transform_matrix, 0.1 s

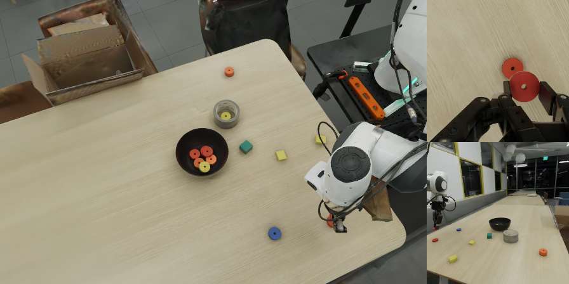R 454 399 93, -24 11 -97, 36 93 2, 35. Camera 838 505 958, -12 -44 -89, -96 29 -1
matrix: -0.902 0.361 -0.236 0.454 0.344 0.932 0.113 0.399 0.260 0.021 -0.965 0.093; gripper: 0.035

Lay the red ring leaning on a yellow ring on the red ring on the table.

matrix: -0.901 0.360 -0.242 0.451 0.347 0.933 0.097 0.398 0.261 0.003 -0.965 0.084; gripper: 0.000
